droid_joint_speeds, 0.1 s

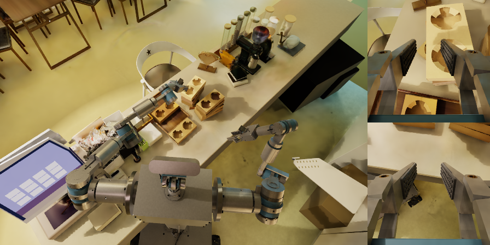R joints 137 -69 -77 -105 53 136 -35, 418 -299 229, 27 42 -87, 83 -55 -1, 38. L joints -150 -107 146 -37 -20 47 -20, 806 6 196, 65 -30 -70, -51 -85 -11, 39. Camera -162 -34 1406, 48 2 -87, 7 -100 2

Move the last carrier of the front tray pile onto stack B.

[0.00, 0.00, 0.00, 0.00, 0.00, 0.00, 0.00, 0.57, -0.08, 0.01, -0.02, -0.07, -0.05, 0.12, 0.02, 0.57]
